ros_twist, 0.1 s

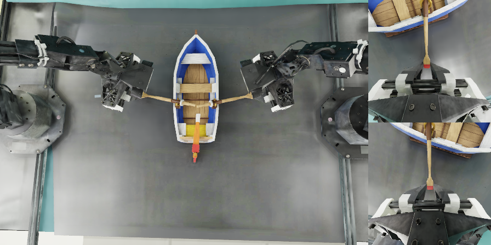R 75 -183 50, -12 31 -94, 95 31 -1, 19. L 74 156 49, -11 -33 -94, -96 28 1, 19. Camera -149 -8 816, 18 3 -98, 2 -100 -3

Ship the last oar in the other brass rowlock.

right_twist: {linear: {x: -0.062, y: -0.011, z: 0.001}, angular: {x: -0.04, y: -0.05, z: -0.53}}
right_gripper: {position: 0.000}
left_twist: {linear: {x: -0.065, y: 0.017, z: -0.001}, angular: {x: 0.02, y: -0.02, z: 0.53}}
left_gripper: {position: 0.000}
